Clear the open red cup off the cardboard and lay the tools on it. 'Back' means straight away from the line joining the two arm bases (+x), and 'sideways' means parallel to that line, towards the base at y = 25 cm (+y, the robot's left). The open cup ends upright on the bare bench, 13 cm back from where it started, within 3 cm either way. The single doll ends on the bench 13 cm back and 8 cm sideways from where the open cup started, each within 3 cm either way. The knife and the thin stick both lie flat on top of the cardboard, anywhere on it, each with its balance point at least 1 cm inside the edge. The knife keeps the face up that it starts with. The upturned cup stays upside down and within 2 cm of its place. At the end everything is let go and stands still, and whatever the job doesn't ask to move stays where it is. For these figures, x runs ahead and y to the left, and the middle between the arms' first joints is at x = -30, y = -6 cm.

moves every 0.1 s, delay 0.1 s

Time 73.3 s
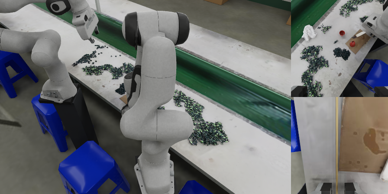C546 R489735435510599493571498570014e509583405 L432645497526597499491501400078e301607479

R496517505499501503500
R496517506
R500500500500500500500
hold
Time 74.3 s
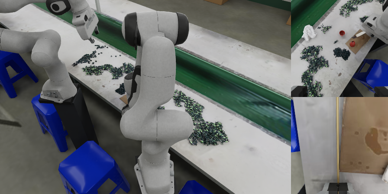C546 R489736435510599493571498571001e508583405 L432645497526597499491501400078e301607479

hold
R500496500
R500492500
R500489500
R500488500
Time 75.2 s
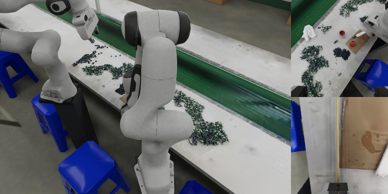C546 R489732435511599495571496571001e509580402 L432645497526597499491501400078e301607479

hold
hold
hold
hold
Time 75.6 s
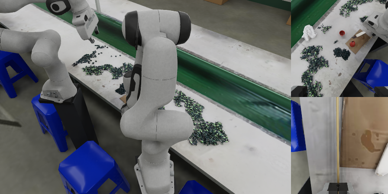C546 R489732435510599494571497570001e509580401 L432645497526597499491501400078e301607479

hold
hold
hold
hold
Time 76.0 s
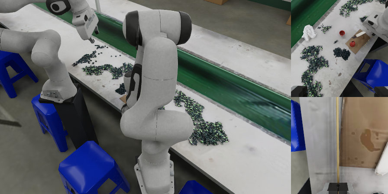C546 R490732435510599493571498571001e510580401 L432645497526597499491501400078e301607479

R497500508499504501499
R495500516499509502499
R493500526499512503499
R491501535499513503499
R492506533499509502499
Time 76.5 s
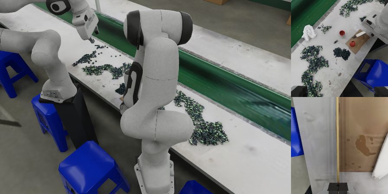C546 R488731438507599491577500564001e511580401 L432645497526597499491501400078e301607479

R493512528499505502499
R494518517499503502499
R494521510498502502499
R495520506
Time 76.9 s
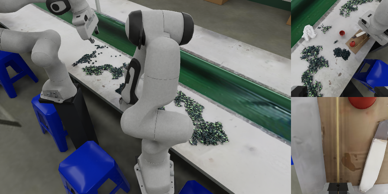C546 R487730445506599492580500560001e512581402 L432645497526597499491501400078e301607479

R496518506
R497515507499501501514
R497513507500501501514
R497512507500501501512
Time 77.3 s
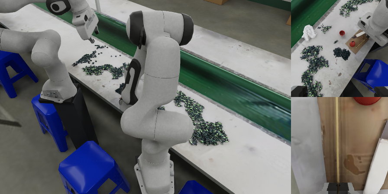C546 R487732444505599490580502560009e512583405 L432645497526597499491501400078e301607479

R498511507
R497511506
R497509505
R497506503
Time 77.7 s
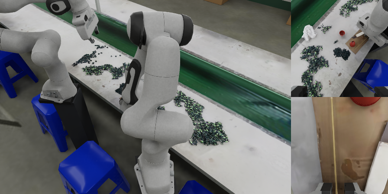C546 R487734446504599490581503559014e512584407 L432645497526597499491501400078e301607479

R498502501
R499489500
R499478500
R500460499
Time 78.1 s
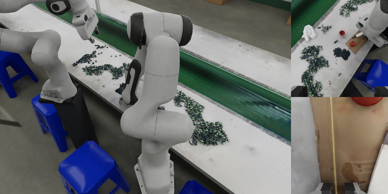C546 R486735446504599490581503559014e513585407 L432645497526597499491501400078e301607479

R502444498
R507432497
R512427492501499496500
R516434486501498495530
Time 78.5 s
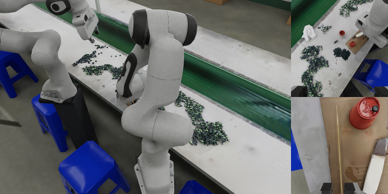C546 R482724450500599489582507557014e513579400 L432645497526597499491501400078e301607479

R517444482501498494530
R516463481501498494517
R515478481500499495500
R514490482499499497500
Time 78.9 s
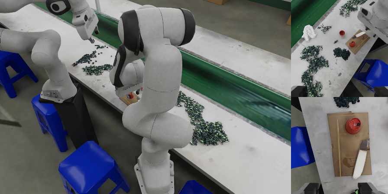C546 R483710450502600491581503558045e508571384 L432645497526597499491501400078e301607479

R513495484
R512497486
R511496487
R510495489
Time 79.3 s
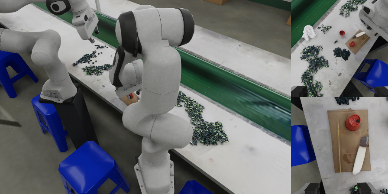C546 R484709449502599490581504558044e507570381 L432645497526597499491501400078e301607479

R507494493
R504494496
R501495499
R500497500
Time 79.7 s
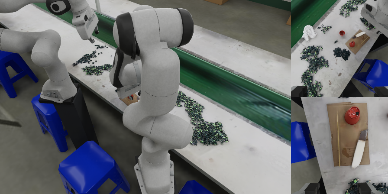C546 R486708446504599490581503559044e506570378 L432645497526597499491501400078e301607479

hold
R499502501
R498503501
R498503501
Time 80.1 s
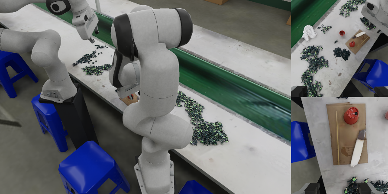C546 R486707446505599490581502559044e505569376 L432645497526597499491501400078e301607479

R498503501
R498503501
R498503501
R498503501
R498503501
R498502501
R499502502
R499501503
R499500503
R499500503
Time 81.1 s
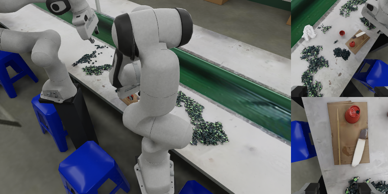C546 R486708445505599489581503559044e505569377 L432645497526597499491501400078e301607479

R499499503
R499499502
hold
hold
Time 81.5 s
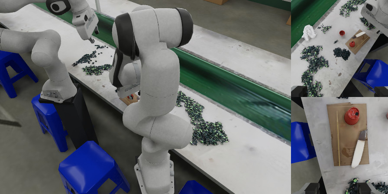C546 R486708446504599490581503559044e505569378 L432645497526597499491501400078e301607479

hold
hold
hold
hold
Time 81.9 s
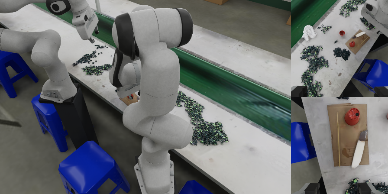C546 R486708446504599490581503559044e505569378 L432645497526597499491501400078e301607479

hold
hold
hold
hold
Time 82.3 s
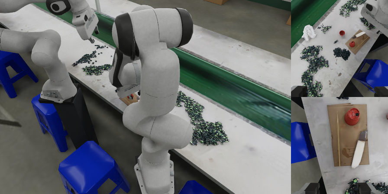C546 R486708446504599490581503559044e505569378 L432645497526597499491501400078e301607479

hold
hold
hold
hold
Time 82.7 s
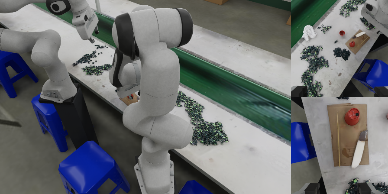C546 R486708446504599490581503559044e505569378 L432645497526597499491501400078e301607479

done
